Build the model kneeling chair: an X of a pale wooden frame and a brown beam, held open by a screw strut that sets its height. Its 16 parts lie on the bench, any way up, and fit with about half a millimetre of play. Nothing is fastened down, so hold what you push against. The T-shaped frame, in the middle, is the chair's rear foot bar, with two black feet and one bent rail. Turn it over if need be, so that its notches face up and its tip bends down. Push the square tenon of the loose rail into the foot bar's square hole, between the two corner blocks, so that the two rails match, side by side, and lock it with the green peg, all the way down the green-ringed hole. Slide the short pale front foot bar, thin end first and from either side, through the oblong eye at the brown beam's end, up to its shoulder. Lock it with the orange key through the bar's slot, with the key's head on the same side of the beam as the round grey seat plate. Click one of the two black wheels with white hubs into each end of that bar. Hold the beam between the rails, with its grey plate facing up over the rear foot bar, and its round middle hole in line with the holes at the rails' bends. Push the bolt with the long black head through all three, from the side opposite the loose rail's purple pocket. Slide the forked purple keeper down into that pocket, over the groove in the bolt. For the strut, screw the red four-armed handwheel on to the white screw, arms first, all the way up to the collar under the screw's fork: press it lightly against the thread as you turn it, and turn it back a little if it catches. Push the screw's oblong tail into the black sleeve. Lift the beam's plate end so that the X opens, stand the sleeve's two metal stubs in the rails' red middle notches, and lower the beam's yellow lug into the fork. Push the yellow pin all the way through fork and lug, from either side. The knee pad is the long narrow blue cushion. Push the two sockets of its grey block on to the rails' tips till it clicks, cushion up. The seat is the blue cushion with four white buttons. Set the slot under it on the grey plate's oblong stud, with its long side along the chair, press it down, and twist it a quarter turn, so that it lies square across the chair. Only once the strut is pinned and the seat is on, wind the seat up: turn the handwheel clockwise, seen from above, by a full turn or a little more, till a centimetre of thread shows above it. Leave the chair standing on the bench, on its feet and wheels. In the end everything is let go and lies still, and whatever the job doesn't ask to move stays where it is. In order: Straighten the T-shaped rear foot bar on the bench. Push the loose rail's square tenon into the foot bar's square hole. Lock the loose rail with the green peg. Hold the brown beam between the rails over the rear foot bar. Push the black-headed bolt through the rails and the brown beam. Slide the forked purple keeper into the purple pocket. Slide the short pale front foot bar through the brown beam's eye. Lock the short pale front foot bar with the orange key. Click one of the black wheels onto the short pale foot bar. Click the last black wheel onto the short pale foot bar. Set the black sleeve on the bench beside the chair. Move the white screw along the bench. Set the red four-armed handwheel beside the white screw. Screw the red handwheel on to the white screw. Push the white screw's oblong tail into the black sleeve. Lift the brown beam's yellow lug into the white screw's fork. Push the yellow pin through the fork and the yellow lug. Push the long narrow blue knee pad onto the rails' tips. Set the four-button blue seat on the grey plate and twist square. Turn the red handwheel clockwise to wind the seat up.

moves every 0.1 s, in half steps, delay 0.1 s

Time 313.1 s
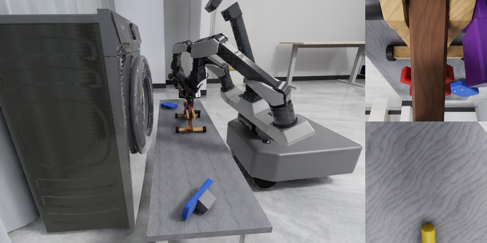C523 R501606643519597485563500578033 L507577537496553585400500496019

R509528492
R506524494
R503516495
R505516496
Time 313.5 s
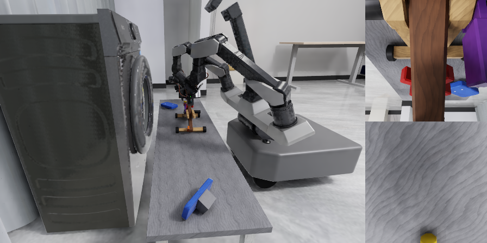C523 R502611642519597485562500578033 L507577537496553585400500496019

R505516496
R506518497
R506518494
R505512496
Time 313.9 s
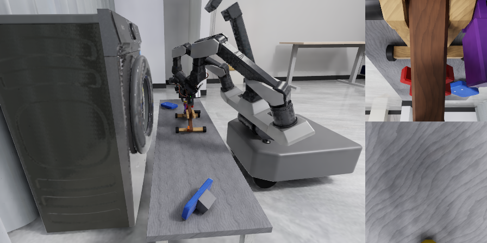C523 R503614642518597485562500578033 L507577537496553585400500496019

R504506498
hold
hold
hold
R501502498500500500467
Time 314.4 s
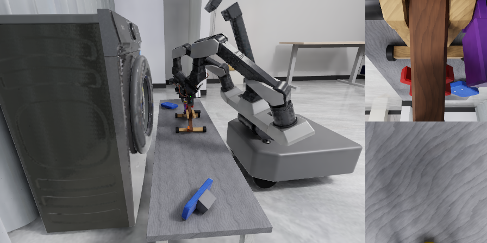C523 R503615641519597484562500578033 L507577537496553585400500496019

R501502498501500498467
R501502498501500498482
R501500498498500499489
R501500498498500499489
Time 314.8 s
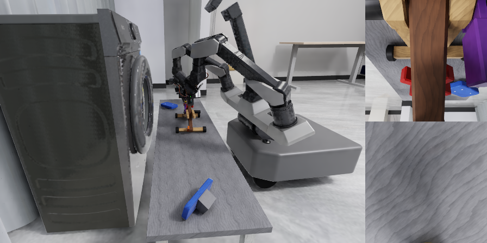C523 R503615641519597485562500578012 L507577537496553585400500496019

R500502500500500500489
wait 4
L500500500500500500520
L500500500500500500520
L500502500500500500515
L504508500
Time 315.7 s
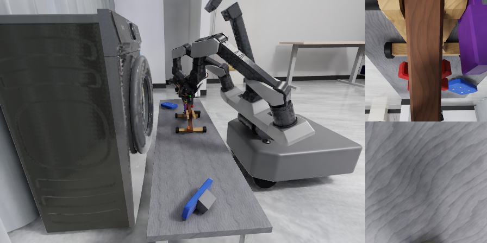C523 R503615641519597485562500578012 L506576537495552585400499495038

L505510498
L505508498
L503506499
L503504499
L503504499
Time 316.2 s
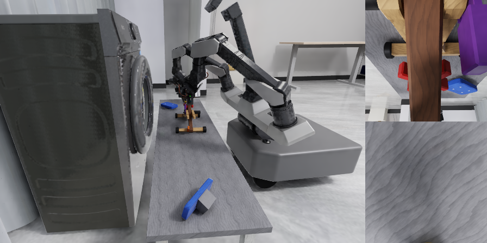C523 R503615641519597485562500578012 L506576538495552585400499495038

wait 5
R499470497 L500488479
R496438495499498502490 L501476457
R478428462491490508490 L497454464500498500494
R457436434484484516490 L495440484500496500494
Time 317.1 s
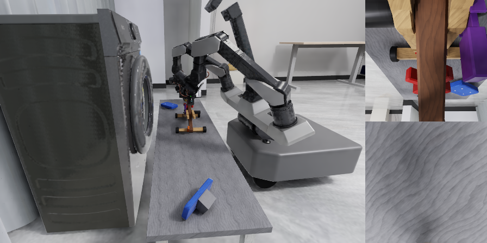C523 R502608638519597482561503579012 L507574532496553584400500496035

R456450399477476517490 L499456497
R458458384472474516490 L499478502
R465456379471474515490
R472454379471474515490
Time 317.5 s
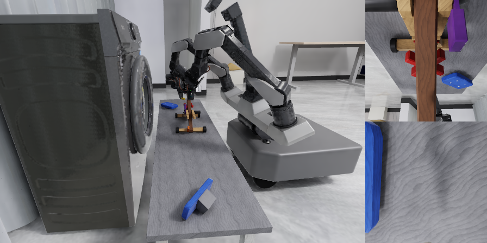C523 R495601616513593465546525585012 L507568532495553585400499495032

R479452378471474515490
R482452377469474515490
R478456377469474515490
R471462376469474515490
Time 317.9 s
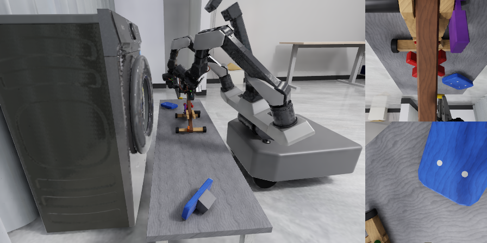C523 R491593591513584447528548583012 L507568532495553585400499495032

R470468375467474514490
R468474374466476511490
R479474375466476508490
R489472374467476506490
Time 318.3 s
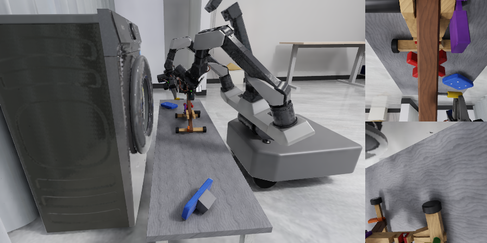C523 R486588566518570431510569572012 L507568532495553585400500495032

R498466374467476506490
R505462374465476505490
R515468405473482503490
R524474433483486502490
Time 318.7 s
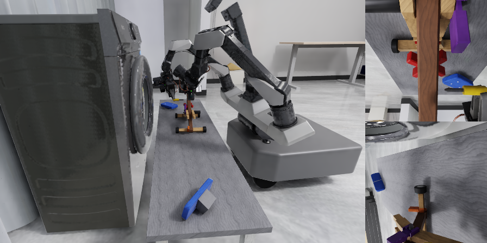C523 R488582542528553420498584555012 L507568532495553585400500495032

R513482468492494502490
R503488490
R497492501
R495492502
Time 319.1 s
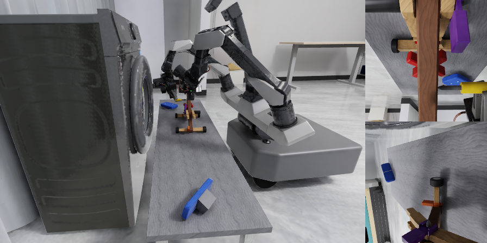C523 R490581538531550419497585552012 L507568532495553585400500495032

R495492502
R495490502
R495492502
R496496502
hold
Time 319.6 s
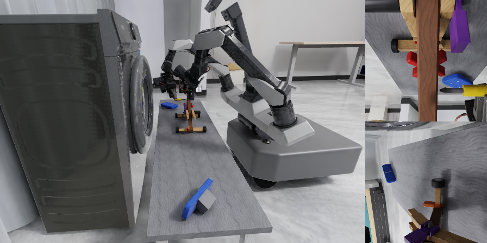C523 R489580538530550419496585552012 L507568532495553585400500495032

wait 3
L498514515
L499522527499502497500
L502528529
L501524526
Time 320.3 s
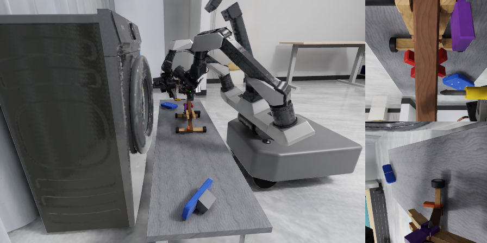C523 R489580538530551419496585552012 L507571535496553585400500495032

L502518522
L501514519
L499510513
L498508512
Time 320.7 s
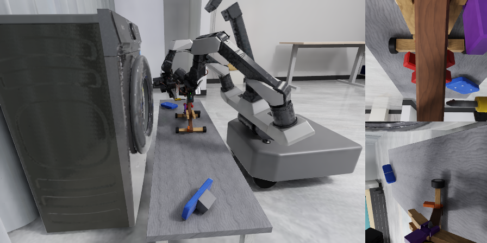C523 R489580538530551419496585552012 L507574539497554584400501496032

L498508512
L498508515
L498510515
L500506509
